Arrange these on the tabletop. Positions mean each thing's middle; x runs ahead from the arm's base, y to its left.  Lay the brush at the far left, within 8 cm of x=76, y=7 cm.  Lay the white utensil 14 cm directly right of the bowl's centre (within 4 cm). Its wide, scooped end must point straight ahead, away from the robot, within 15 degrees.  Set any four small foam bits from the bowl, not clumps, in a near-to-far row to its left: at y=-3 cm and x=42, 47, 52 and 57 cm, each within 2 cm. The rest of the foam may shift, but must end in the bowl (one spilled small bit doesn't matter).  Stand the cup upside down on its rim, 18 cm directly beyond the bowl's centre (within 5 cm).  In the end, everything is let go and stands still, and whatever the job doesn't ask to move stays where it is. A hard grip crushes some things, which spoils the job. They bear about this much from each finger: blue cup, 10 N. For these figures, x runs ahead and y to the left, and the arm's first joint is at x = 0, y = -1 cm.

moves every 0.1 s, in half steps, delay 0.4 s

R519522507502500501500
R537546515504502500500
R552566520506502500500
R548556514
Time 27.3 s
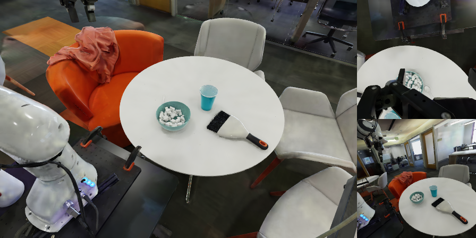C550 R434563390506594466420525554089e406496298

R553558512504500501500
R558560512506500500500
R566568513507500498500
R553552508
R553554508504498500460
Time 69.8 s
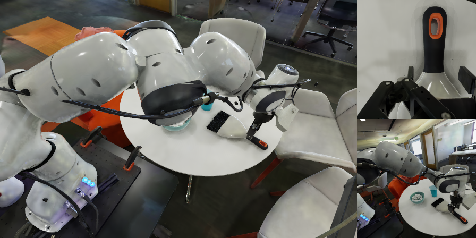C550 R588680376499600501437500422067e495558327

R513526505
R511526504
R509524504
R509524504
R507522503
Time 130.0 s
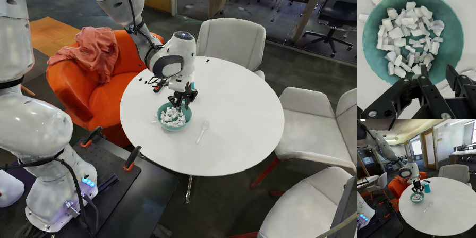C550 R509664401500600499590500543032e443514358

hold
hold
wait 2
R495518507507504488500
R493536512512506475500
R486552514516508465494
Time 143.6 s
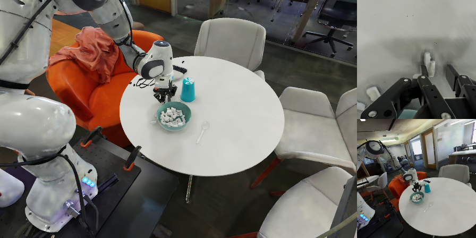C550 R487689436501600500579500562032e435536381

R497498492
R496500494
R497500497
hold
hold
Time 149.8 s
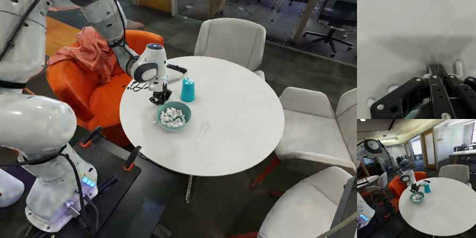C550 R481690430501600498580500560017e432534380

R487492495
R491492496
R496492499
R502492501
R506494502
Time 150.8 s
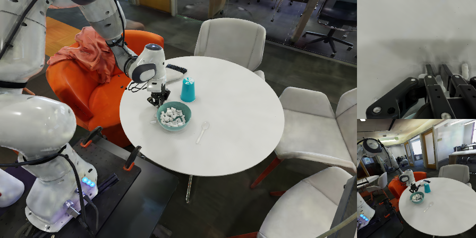C550 R479689429500600500579500562018e433532379

hold
R495474492
R491446486
R489410485
R486384486
R486360480497498501512
R488348470497500501512
R493344463497502501530
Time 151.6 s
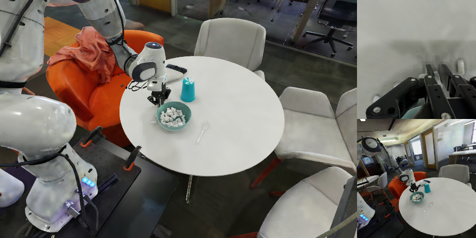C550 R480684429501600501579499561018e431528376

R496344462497502501521
R493390469497502501519
R489434479497504501509
R489474485496504500500
R492498488494504498500
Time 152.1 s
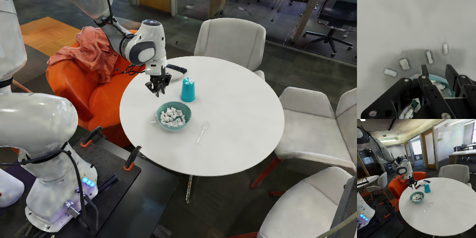C550 R481658426501600501578499563041e427514364

R497504492493502497500
R500504496493502495500
R502500501495502496500
R504500501
R506502502
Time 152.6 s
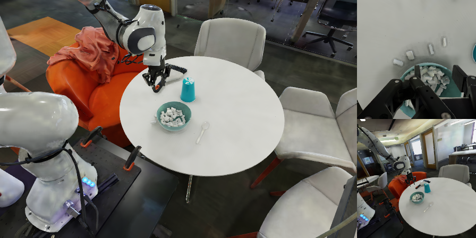C550 R480650424499600502578500563050e426506354

R506502502
R506502502
R505502504
R503502503
R502502505
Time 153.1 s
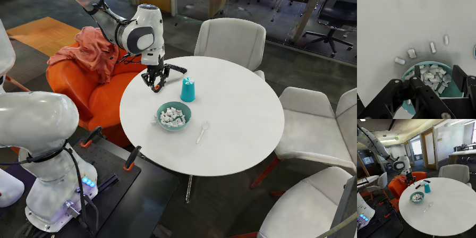C550 R479650423500600500578500562050e425506355

R502500505
R501500503
hold
hold
hold
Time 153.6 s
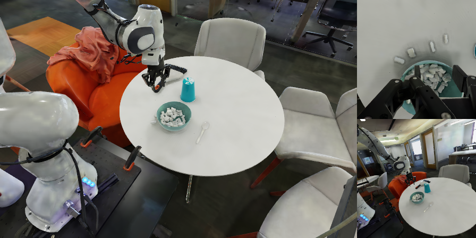C550 R480650423501600500578500562050e425507355

hold
hold
hold
hold
hold
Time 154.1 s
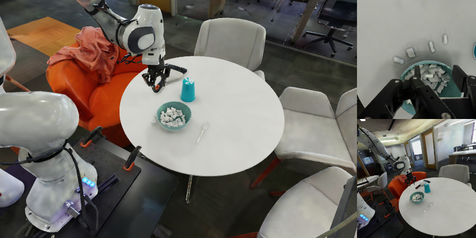C550 R480650424501600500578500562050e425507355

hold
hold
hold
hold
hold
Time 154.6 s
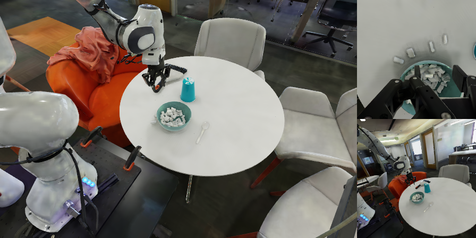C550 R480650424501600500578500562050e425507355

done
